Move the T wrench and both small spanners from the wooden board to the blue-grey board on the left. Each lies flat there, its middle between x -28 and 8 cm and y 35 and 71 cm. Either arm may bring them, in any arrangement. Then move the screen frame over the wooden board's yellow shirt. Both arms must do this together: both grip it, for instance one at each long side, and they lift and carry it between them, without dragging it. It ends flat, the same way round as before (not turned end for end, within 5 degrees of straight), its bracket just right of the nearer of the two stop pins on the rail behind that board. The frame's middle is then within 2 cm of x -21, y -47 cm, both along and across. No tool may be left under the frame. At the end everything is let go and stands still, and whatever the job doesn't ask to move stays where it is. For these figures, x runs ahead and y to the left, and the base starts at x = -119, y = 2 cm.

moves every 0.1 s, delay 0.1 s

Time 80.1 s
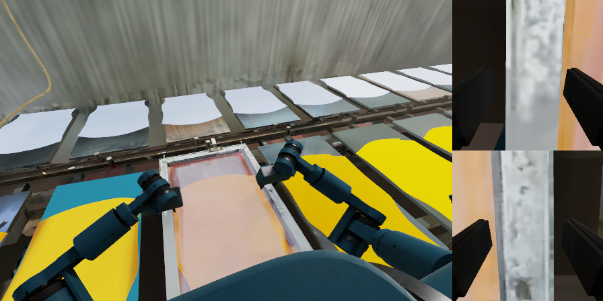C540 R544672392490595530596501528056e603634328 L437673357490595530595500532055e404622277 E480540

hold
hold
R500493500 L500493500
R500487500 L500487500
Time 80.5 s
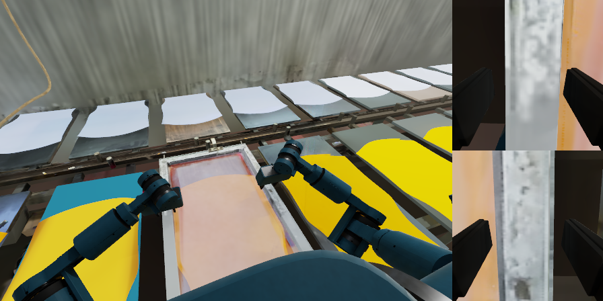C540 R544672391491595530596500530056e603634328 L437673357490595530595501532055e404622277 E480540

R499486501 L500486501
R499486500 L500486501
R500486500 L500486500
R500486501 L501486500
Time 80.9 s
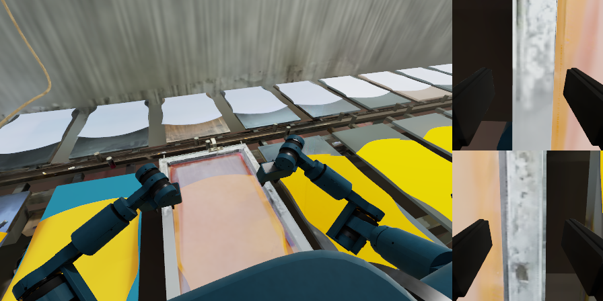C540 R544666391491595530595500530056e602632330 L437666357489595529595501532055e404619279 E480540

R499485501 L501485501
R499488500 L500488501
R500489498 L501489498
R501488496 L502488495
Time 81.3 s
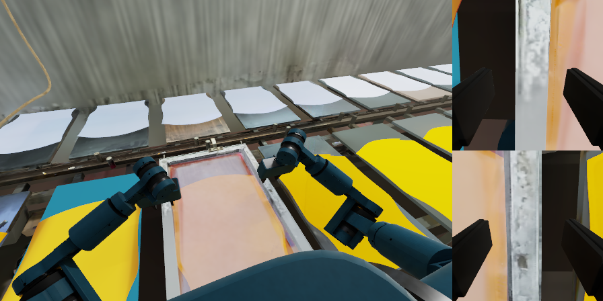C540 R544660391491595530595500530056e601630332 L437661357489595529595501532055e404617280 E480540

R501487495 L502487494
R501487494 L502487495
R501487495 L502488495
R501487495 L502487495
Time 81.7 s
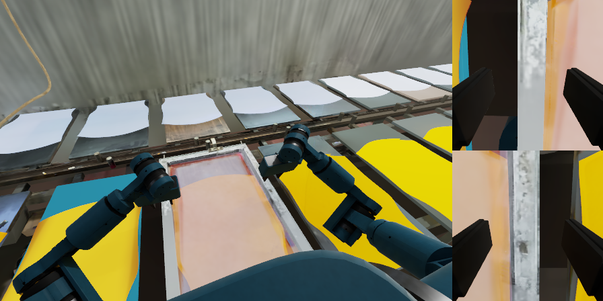C540 R545656389491595530595500530056e600629334 L438656355489595529595501532055e404616281 E480540

R501487495 L503487495
R501488495 L503488495e495494503
R501493497 L501493497e494496503
L499498500
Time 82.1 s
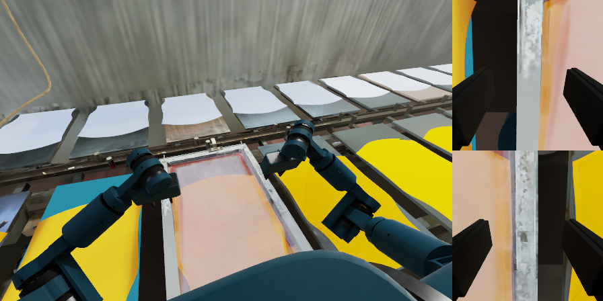C540 R545650387491595530595500530056e600628335 L439651353490595529595500532055e404615282 E480540

hold
hold
hold
hold
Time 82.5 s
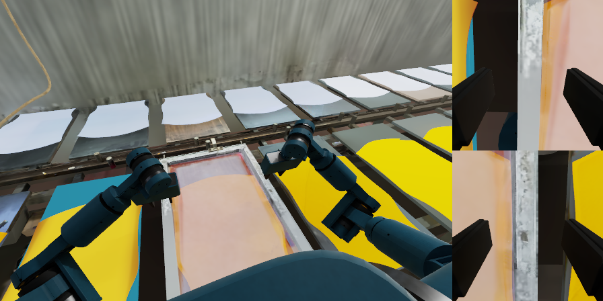C540 R545650387491595530595500530056e600628335 L439651353490595529595500532055e404615282 E480540

hold
hold
hold
hold
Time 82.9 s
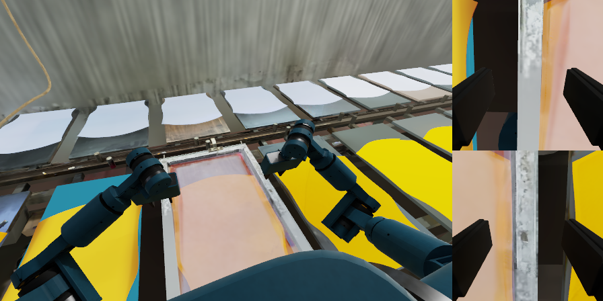C540 R545650387491595530595500530056e600628335 L439651353490595529595500532055e404615282 E480540

hold
hold
hold
hold
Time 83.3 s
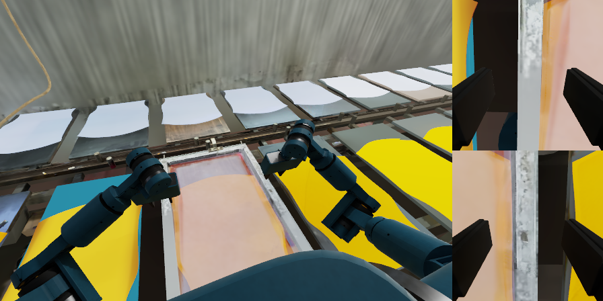C540 R545650387491595530595500530056e600628335 L439651353490595529595500532055e404615282 E480540

done
